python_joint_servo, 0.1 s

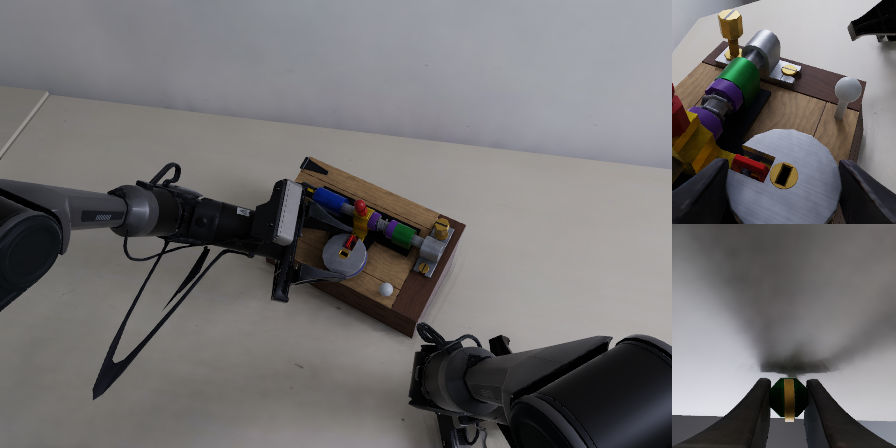R joints 38 118 -44 -53 58 -23, 264 -285 18, 21 -71 -67, 96 27 1, 18. L joints -14 126 -69 87 -58 -25, 394 12 105, 16 -91 -37, -96 -5 -29, 60. Camera 9 -63 697, 59 12 -80, 20 -98 0
right.servo_j([0.668, 2.057, -0.769, -0.927, 1.010, -0.400])
right.gripper.move(0.018)
left.servo_j([-0.236, 2.199, -1.213, 1.512, -1.018, -0.437])
left.gripper.move(0.060)

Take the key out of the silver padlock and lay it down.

right.servo_j([0.670, 2.063, -0.769, -0.916, 1.016, -0.404])
right.gripper.move(0.000)
left.gripper.move(0.019)
